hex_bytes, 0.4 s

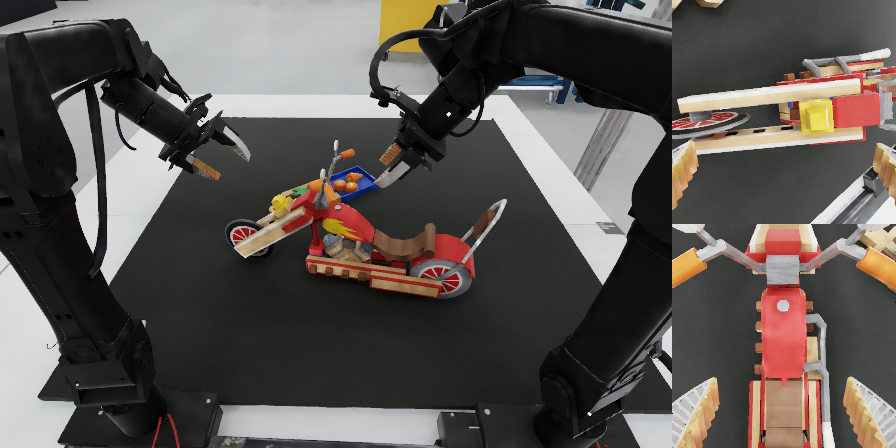R 78 302 484, -56 82 11, 21 1 98, 62. L -197 330 545, 64 76 14, 76 -59 -28, 90. Camera 566, -1 66 76, 100 1 0

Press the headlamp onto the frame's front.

7FE8017FF8007FF7F95188027FE8067FC81280C001
